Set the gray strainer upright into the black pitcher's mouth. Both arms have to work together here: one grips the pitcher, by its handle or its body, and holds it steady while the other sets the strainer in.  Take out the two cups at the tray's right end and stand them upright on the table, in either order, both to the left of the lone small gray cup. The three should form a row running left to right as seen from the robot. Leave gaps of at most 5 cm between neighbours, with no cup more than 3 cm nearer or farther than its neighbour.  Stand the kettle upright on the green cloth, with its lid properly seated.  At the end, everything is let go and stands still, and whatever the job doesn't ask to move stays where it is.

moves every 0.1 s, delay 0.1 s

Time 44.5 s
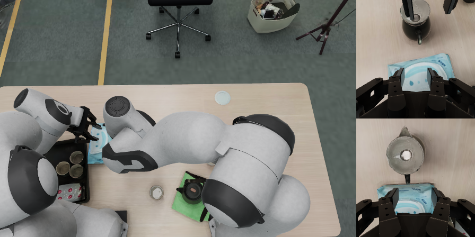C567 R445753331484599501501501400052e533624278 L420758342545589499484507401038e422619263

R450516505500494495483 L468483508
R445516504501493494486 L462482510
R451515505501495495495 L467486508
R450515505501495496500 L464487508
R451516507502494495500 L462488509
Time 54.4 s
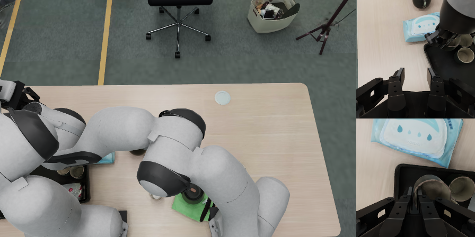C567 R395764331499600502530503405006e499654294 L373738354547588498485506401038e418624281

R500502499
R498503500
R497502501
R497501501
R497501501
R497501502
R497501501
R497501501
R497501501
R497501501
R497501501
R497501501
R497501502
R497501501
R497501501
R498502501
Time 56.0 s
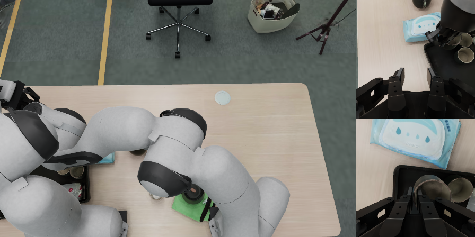C567 R395764331500600502530502405006e499653294 L373738354547588498485506401038e418624281

R499502501
R499501500
hold
hold
hold
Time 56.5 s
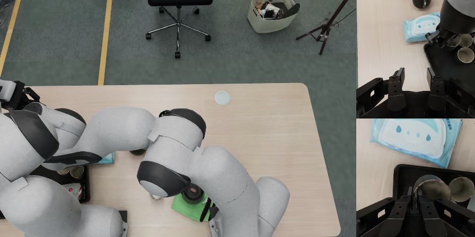C567 R395764331499600502530502405006e499653294 L373738354547588498485506401038e418624281

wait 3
R513497501
R524494501
R538490500
R551486498
R553484496
R557483491
R559484486
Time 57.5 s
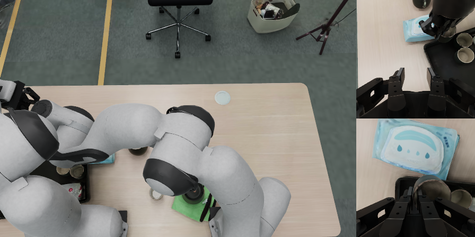C567 R403763334499600503529503404006e504648294 L373738354547588498485506401038e418624281

R562486482
R550489483
R551490480
R552492477
R556493474
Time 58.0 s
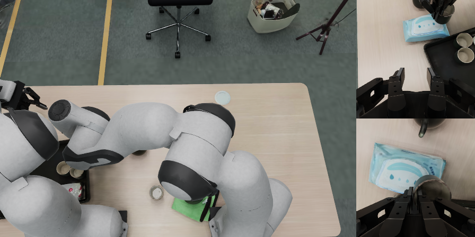C567 R418760332500600503528503404006e513638290 L373738354547588498485506401038e418624281

R547494478
R548494476
R548496473
R552497469
R543497474
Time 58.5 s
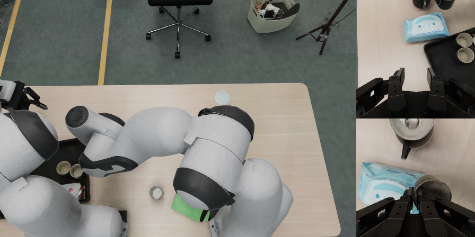C567 R432760326500600502528502404006e521631285 L373738354547588498485506401038e418624281

R544498471
R544500469
R547502464
R539501471
R538503469
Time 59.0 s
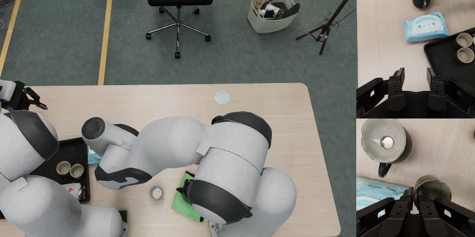C567 R443762317500600502529502404006e527626279 L373738354547588498485506401038e418624281

R537505466
R537508463
R536514459
R535518459
R529516466
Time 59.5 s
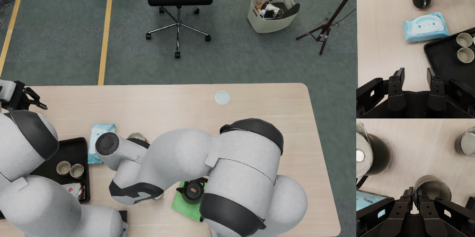C567 R453766306499600501530501405006e531624274 L373738354547588498485506401038e418624281

R525519472
R520519480
R517520485
R513522489
R510522492
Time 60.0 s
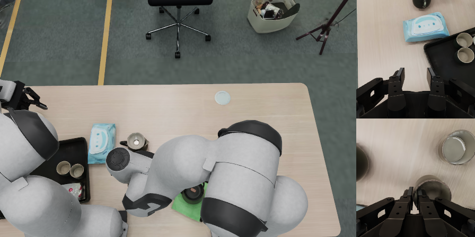C567 R459773299499600502530502404006e530624274 L373738354547588498485506401038e418624281

R508520495
R507518496
R507514496
R506513496
R505512497
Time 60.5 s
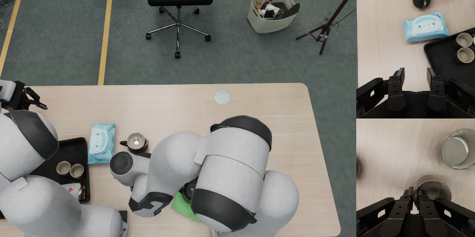C567 R460778298499600502529502404006e527626277 L373738354547588498485506401038e418624281

R504513497
R504511497
R503508497
R503506497
R502504497
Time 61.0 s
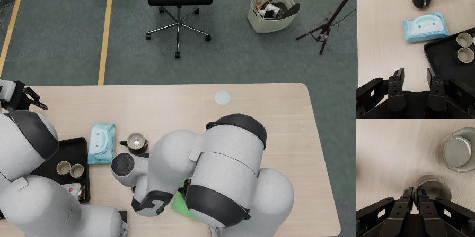C567 R460781298499600502529502404006e525627278 L373738354547588498485506401038e418624281

R503504497
R503504497
R503504497
R503504497
R503504497
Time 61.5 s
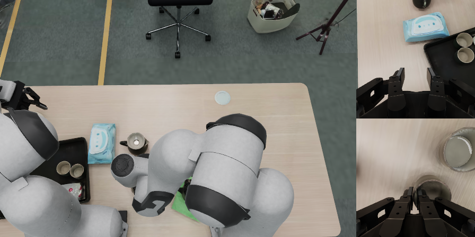C567 R460781297499600503530503405006e525627278 L373738354547588498485506401038e418624281

R503504497
R503504498500500500519
R503504498500500500519
R503504498499500500518
R503502498500500500509
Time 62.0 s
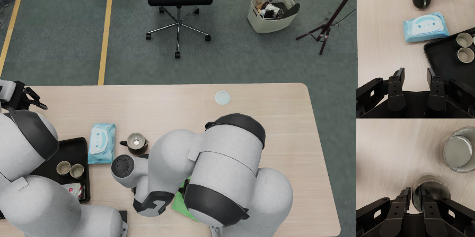C567 R461782297499600503530503405020e524627279 L373738354547588498485506401038e418624281

R502498500
R501496502
R500495502
R500495501
R501495501
R501496501
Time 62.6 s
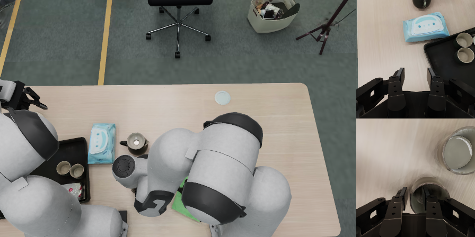C567 R461783297499600502530502405025e523628280 L373738354547588498485506401038e418624281

R501496500
R502492500
R502487499
R502482499
R502478499
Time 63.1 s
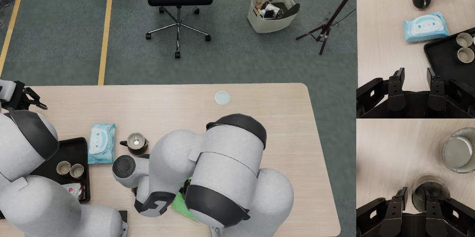C567 R460781297498600504530504405025e525627278 L373738354547588498485506401038e418624281

R502470503498500499500
R502463508498499500500
R499462519497498503500
R496463528497498505500
R491473535496498507500
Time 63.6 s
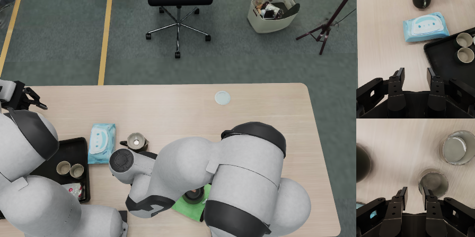C567 R459770300495600503529504404025e532623272 L373738354547588498485506401038e418624281

R486482539495498508500
R486492528495497506500
R474497522495497507507
R463501518494497508507
R458504515494498508506
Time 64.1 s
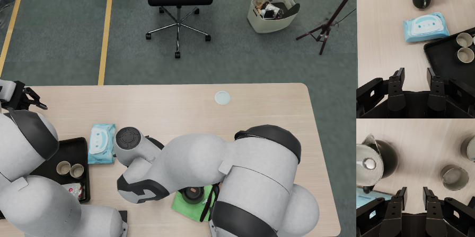C567 R455762312486599502529506404029e536622271 L373738354547588498485506401038e418624281

R450506512494498509500
R445508510494498510500
R440509507493498511500
R452510505494498509500
R451510503494498509500
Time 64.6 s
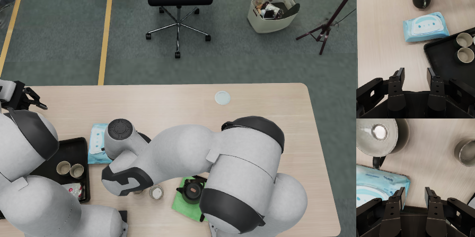C567 R440760315476597498529505405032e531624277 L373738354547588498485506401038e418624281

R449510502494498510500
R446509501494498511500
R442508500494498511500
R443509501494498510500
R450509501495499509500
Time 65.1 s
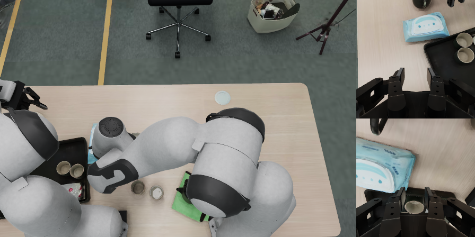C567 R425760314467594494530505405032e525629283 L373738354547588498485506401038e418624281

R455509501495499507500
R461509501496499505500
R465508500496499504500
R469508500497499503500
R476508501497500502500
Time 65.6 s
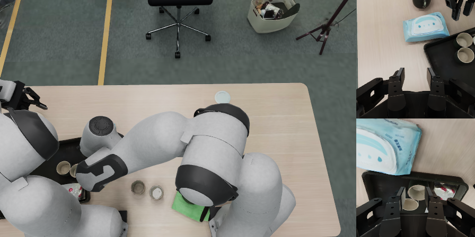C567 R413760314462592492531504405032e519633288 L373738354547588498485506401038e418624281

R480508501
R482508501
R482508501
R481508501
R481508501
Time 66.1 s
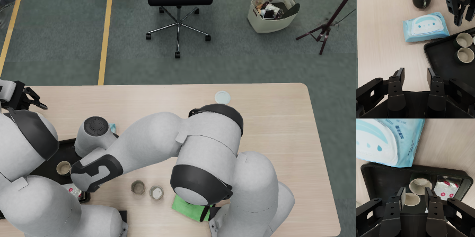C567 R409760313460591491531504405032e517634288 L373738354547588498485506401038e418624281

R484509501
R487509501
R490509501
R492509501
R493508501
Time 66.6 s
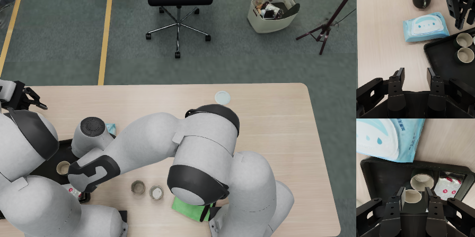C567 R406760313460591492530505405032e515636289 L373738354547588498485506401038e418624281

R493508500
R494507500
R495506500
R497503500
hold
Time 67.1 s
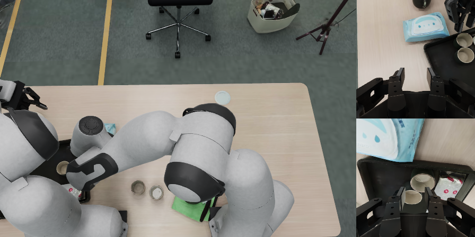C567 R404762313460591489531502405032e514637290 L373738354547588498485506401038e418624281

hold
R501498500
R502498500
R502498500
R502498499
R502498499
R502498499
R502498499
R502498499
R502498499
R502499499
R502499499
R502500499
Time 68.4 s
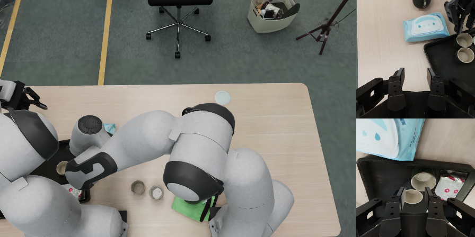C567 R404762313460591489531502405032e513638290 L373738354547588498485506401038e418624281

R502501499
R502501499
hold
hold
hold
hold
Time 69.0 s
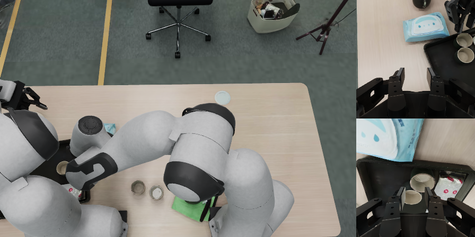C567 R404762313461591489531502405032e513638290 L373738354547588498485506401038e418624281

hold
R495510502
R491521502
R488528502
R485533503501501500500
R482533505
R480531505
R480529506
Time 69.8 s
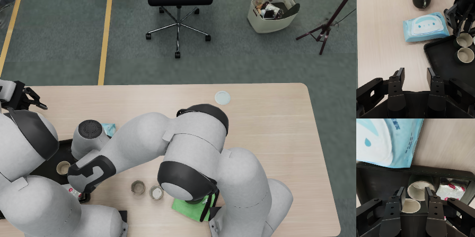C567 R404769312463592490532502405032e510641291 L373738354547588498485506401038e418624281

R481528506
R482527506
R484527506
R487527505
R489527504
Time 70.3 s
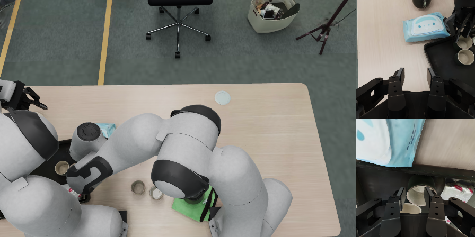C567 R401773312462592490531503405032e507644293 L373738354547588498485506401038e418624281

R491526504
R491523505
R491518505500501502468
R490513505500501502468
R491510504500501502470
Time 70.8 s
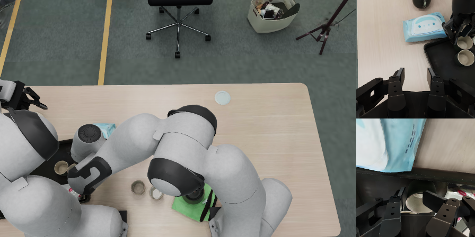C567 R400777313462592490531503405025e505647294 L373738354547588498485506401038e418624281

R493507502500500501480
R496504501500500501489
hold
R500499499
R501498498
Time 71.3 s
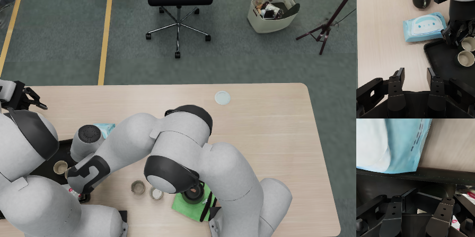C567 R398780314460591490530503405000e503650295 L373738354547588498485506401038e418624281

R502498498
R502498498
R502498498
R503498499
R503498499
R503494499
R504489499
R504483499
R505477500
R507469500
R509463499
